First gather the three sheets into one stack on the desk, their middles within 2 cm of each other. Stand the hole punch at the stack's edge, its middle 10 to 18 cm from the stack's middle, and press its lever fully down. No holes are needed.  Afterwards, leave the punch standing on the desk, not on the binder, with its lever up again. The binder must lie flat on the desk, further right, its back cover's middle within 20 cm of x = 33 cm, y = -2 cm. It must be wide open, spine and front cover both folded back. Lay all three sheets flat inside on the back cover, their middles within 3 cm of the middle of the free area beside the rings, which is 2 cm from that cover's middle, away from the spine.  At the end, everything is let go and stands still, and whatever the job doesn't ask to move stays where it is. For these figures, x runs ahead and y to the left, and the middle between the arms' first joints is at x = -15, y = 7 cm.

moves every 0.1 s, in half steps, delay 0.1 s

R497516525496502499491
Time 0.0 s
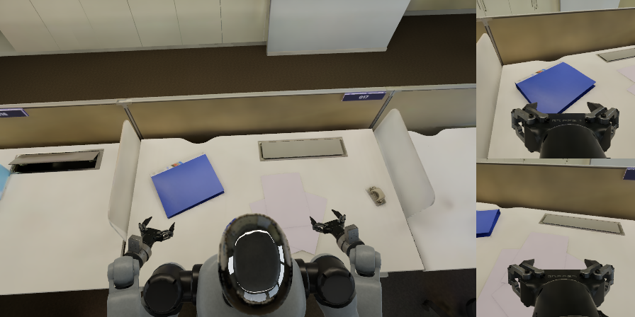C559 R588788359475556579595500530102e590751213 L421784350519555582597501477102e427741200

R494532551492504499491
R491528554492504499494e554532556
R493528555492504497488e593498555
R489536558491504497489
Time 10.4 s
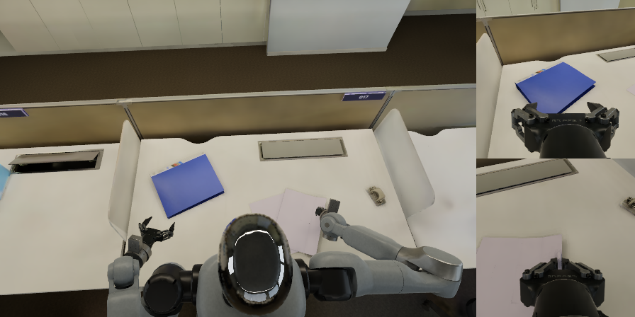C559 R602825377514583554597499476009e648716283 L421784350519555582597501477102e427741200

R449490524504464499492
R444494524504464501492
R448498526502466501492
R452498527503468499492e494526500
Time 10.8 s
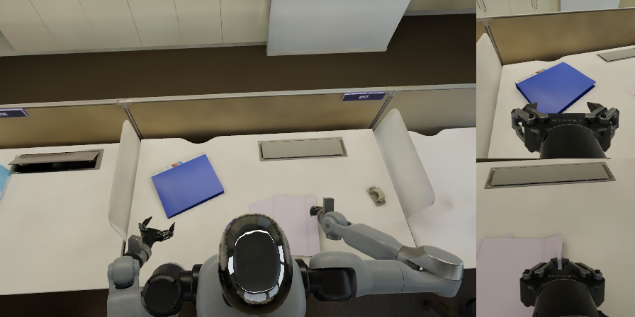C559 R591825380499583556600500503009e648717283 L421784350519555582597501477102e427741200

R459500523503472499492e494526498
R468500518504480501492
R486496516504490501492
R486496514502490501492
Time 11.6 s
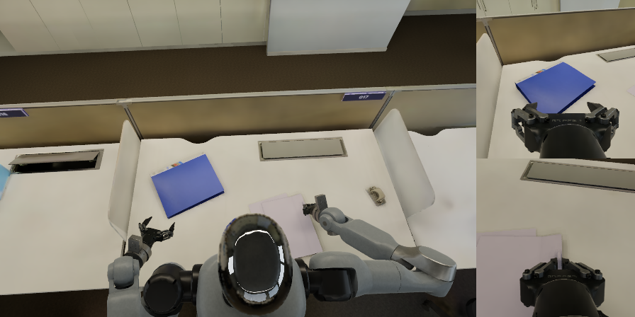C559 R581827383487583555597499525009e647722284 L421784350519555582597501477102e427741200

R490496516504492501492
R490494516503492499492
R491494514503494499492
R493492512
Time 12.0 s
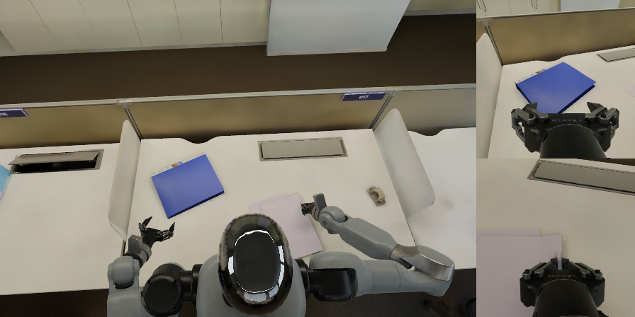C559 R579828384483583554595499531009e647723284 L421784350519555582597501477102e427741200

R498492510
R500492511
R500492511
R499494508
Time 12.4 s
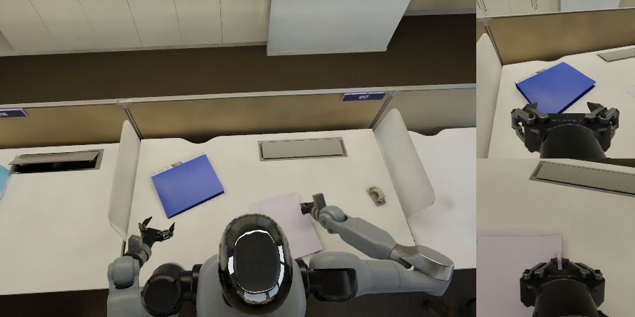C559 R579827384483582554595499531009e647724285 L421784350519555582597501477102e427741200

R500494506
R501496504
hold
hold
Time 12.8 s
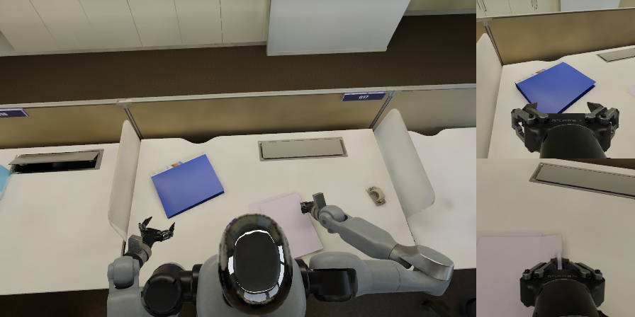C559 R579827385483582555595499531009e646725285 L421784350519555582597501477102e427741200

hold
R470500502500498500492
R439502503
R436502500
R451514499499496502492
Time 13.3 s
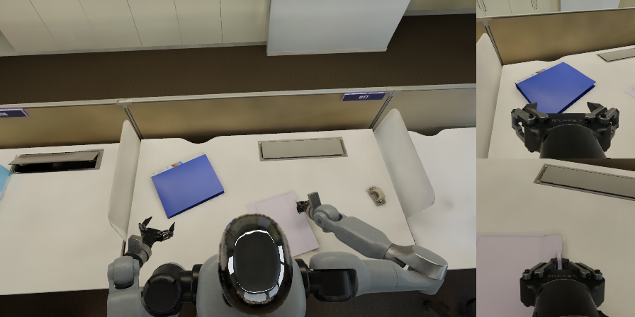C559 R570827386482582555595499532009e644730286 L421784350519555582597501477102e427741200

R464524500
R478520496499500502536
R492508497500500500536
R501504498498500499530
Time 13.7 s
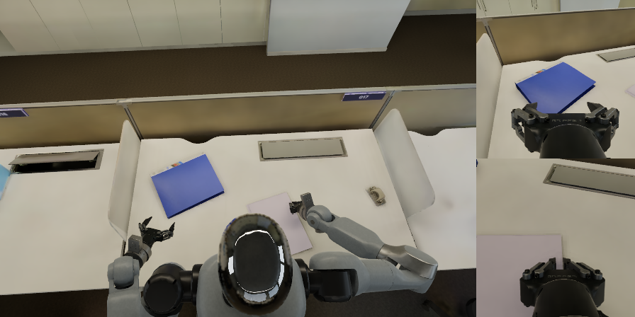C559 R566829386481581555594500533033e642735288 L421784350519555582597501477102e427741200

R501506496498500499511
R501504496
R501502496
R499504496
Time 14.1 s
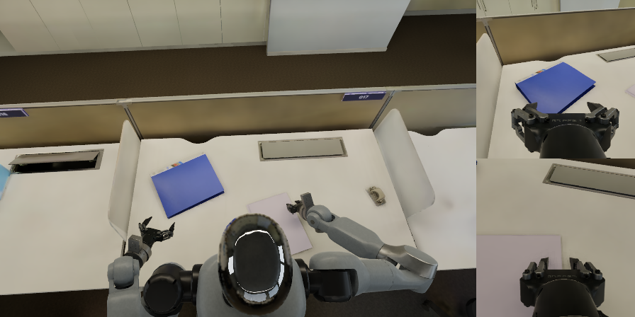C559 R566829386481582555594499533044e642735288 L421784350519555582597501477102e427741200

hold
R500508500
R499512504
R499516502e500496513
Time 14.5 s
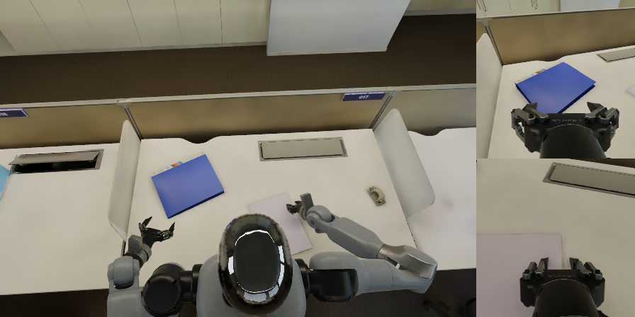C559 R566831386482582555594499533044e642735288 L421784350519555582597501477102e427741200

R499514497e502492513
R505512493498500499460
R505510493498500499460
R510510495499500497467
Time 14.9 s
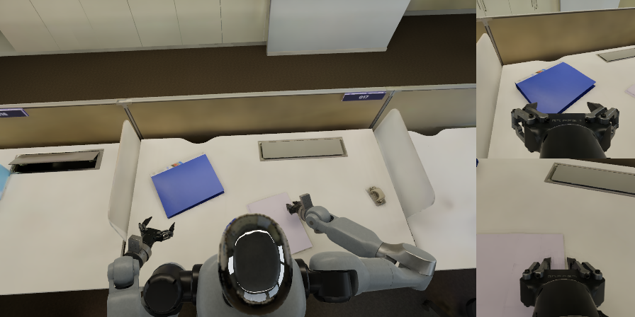C559 R564831387480581555594501533015e642735289 L421784350519555582597501477102e427741200

R512512496497502497486
R510510495499502497492
R508508496499500497492
R508508496498500499492
